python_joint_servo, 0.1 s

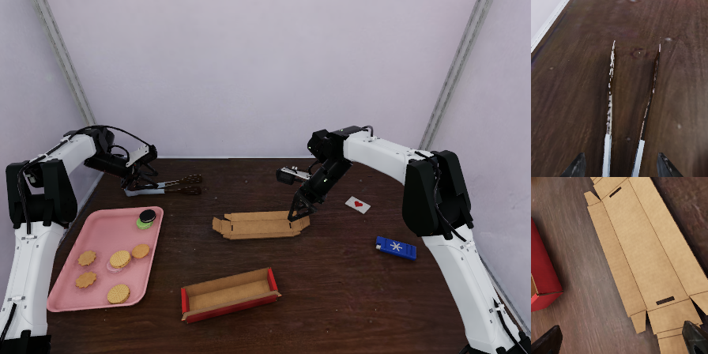R joints 27 141 127 -71 -40 -36, 395 -84 82, -23 60 -77, 84 -28 -46, 94. L joints 8 155 141 -64 50 78, 561 348 56, 23 -73 -64, -96 -27 -4, 55. Camera -161 -2 665, 77 0 -64, 0 -100 0
right.servo_j([0.466, 2.460, 2.215, -1.234, -0.694, -0.628])
right.gripper.move(0.094)
left.servo_j([0.141, 2.703, 2.462, -1.125, 0.868, 1.362])
left.gripper.move(0.055)

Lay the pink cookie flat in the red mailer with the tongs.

right.servo_j([0.446, 2.491, 2.211, -1.198, -0.810, -0.750])
left.servo_j([0.143, 2.691, 2.432, -1.105, 0.864, 1.349])
left.gripper.move(0.056)
